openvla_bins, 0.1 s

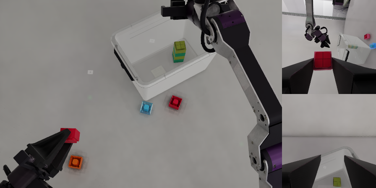R 117 -233 838, -16 -45 88, 99 -9 13, 46. L -151 88 676, 69 -70 20, 11 37 92, 31. Camera 946, 0 -40 -92

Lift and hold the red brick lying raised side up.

128 128 128 128 128 128 133 129 125 121 141 126 134 0
